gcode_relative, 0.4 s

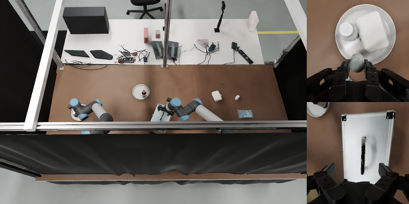R 300 61 263, 11 31 -94, -33 -88 -33, 85. L 346 840 120, 8 11 -99, 83 -55 0, 27. Camera -493 146 2055, 45 0 -89, 1 -100 0

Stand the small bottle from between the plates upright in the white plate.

T2 G91 G1 X0.3 Y1.3 Z-0.8 A0.1 B-0.1 C0.0 S12.4
